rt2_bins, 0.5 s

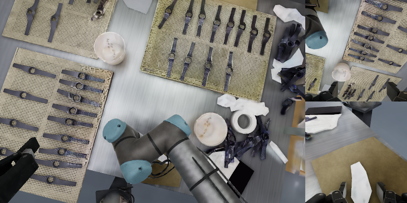R 274 135 23, -34 -59 -73, -87 50 0, 58. L 341 457 431, 48 16 -86, -30 95 1, 88. Camera 443 226 708, 10 -2 -99, 20 -98 4

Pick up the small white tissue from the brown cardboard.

0 128 128 128 129 127 129 210 128 128 128 128 128 128 0
